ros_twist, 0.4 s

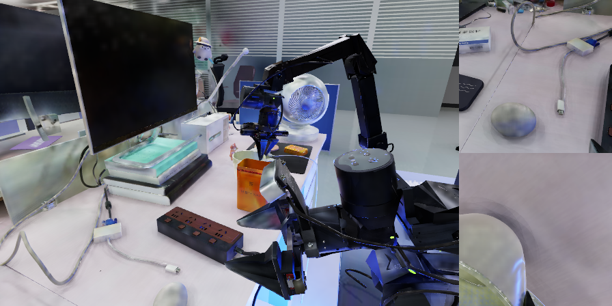R 328 -89 85, 8 11 -99, -62 -77 -14, 4. L 220 356 131, 93 22 -31, 23 -97 0, 86. Camera 109 639 377, 39 -85 -35, -91 -41 0

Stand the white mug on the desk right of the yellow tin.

right_twist: {linear: {x: -0.106, y: -0.076, z: -0.024}, angular: {x: -0.01, y: 0.02, z: 0.02}}
right_gripper: {position: 0.000}
left_twist: {linear: {x: 0.000, y: 0.000, z: 0.000}, angular: {x: 0.00, y: 0.00, z: 0.00}}
left_gripper: {position: 0.087}
